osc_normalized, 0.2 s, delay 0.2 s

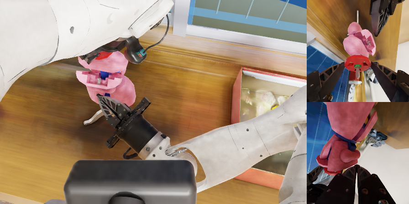R 338 109 266, 66 73 18, -58 64 -50, 0. L 423 108 358, 33 39 -86, -76 65 0, 68. Camera 0 -25 854, 49 2 -87, 2 -100 -1

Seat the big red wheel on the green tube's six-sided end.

[0.023, -0.005, 0.007, 0.000, 0.000, 0.000, 1.00, 0.000, 0.000, 0.000, 0.000, 0.000, 0.000, 0.36]
